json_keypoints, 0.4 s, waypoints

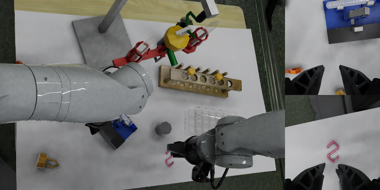R 199 -256 55, 0 0 -100, 20 98 0, 24. L 294 15 82, -3 6 -100, -86 -51 -1, 26. Camera 149 203 924, 22 -38 -90, -10 -93 37
{"right": {"points": [198.7, -256.2, 175.0, 194.6, -277.5, 55.0, 203.2, -234.8, 55.0]}, "left": {"points": [296.9, 6.8, 201.3, 273.9, 2.8, 81.4, 313.1, 26.4, 81.9]}}

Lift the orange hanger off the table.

{"right": {"points": [198.9, -255.8, 175.0, 194.6, -277.5, 55.0, 203.4, -234.3, 55.0]}, "left": {"points": [378.2, 68.8, 194.7, 350.7, 74.7, 74.9, 397.5, 102.3, 77.9]}}
